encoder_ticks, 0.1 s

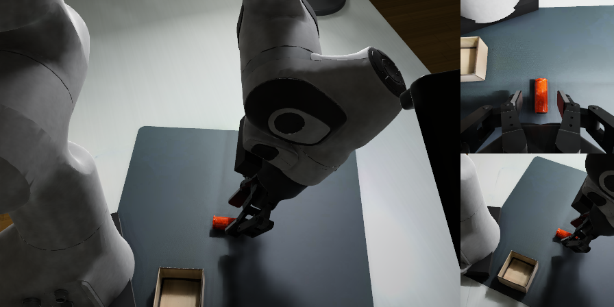R joints -20 5 17 -162 12 137 143, 234 16 45, -47 18 -87, 37 93 0, 46. Camera 91 -432 700, 19 64 -74, 96 -28 0
1823,2103,2238,207,2182,3609,3677,46

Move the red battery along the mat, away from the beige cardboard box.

1827,2117,2239,203,2182,3628,3684,46
